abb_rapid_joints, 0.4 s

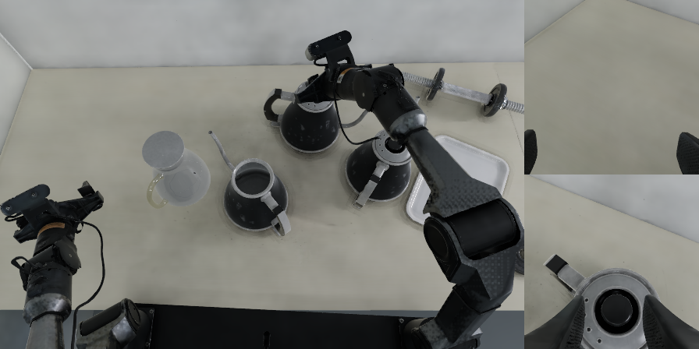R joints 21 110 -97 9 38 -10, 497 -89 235, 60 31 -74, 46 -89 0, 41. L joints 30 55 -19 -6 3 5, 238 441 180, 71 42 -57, 51 -86 0, 98. Camera 4 -2 869, 40 4 -92, 3 -100 -3
T_ROB_R: MoveAbsJ [21.2,110.1,-97.2,8.5,38.4,-10.4], vmax, fine, tool0;
T_ROB_R: g_MoveTo 41.0;
T_ROB_L: MoveAbsJ [29.8,54.8,-18.5,-5.5,3.1,5.4], vmax, fine, tool0;
T_ROB_L: g_MoveTo 98.2;

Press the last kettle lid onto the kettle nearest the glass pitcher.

T_ROB_R: MoveAbsJ [20.1,106.4,-90.3,5.6,33.4,-8.5], vmax, fine, tool0;
T_ROB_R: g_MoveTo 42.2;
T_ROB_L: g_MoveTo 98.8;
